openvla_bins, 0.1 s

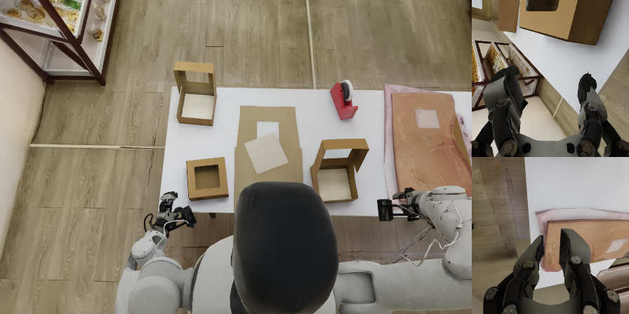R 562 153 1041, -2 9 100, -8 -99 9, 19. L -235 171 1172, 21 -61 76, 28 79 55, 69. Camera 1252, 0 -33 -94

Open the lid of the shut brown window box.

128 128 128 128 128 128 42 134 127 129 133 121 133 137
